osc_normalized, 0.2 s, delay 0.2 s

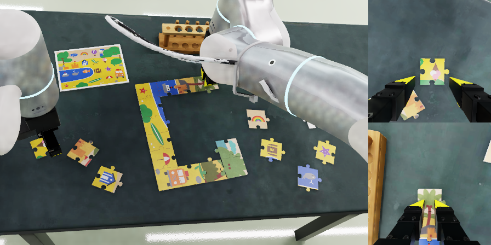R 745 -24 17, -1 1 -100, -98 -19 0, 17. L 554 376 24, 0 0 -100, 91 41 0, 64. Camera 145 206 850, 48 -16 -86, -7 -99 15

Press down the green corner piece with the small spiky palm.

[0.004, 0.003, 0.005, 0.000, 0.000, 0.000, 0.61, 0.000, 0.000, 0.000, 0.000, 0.000, 0.000, -0.52]
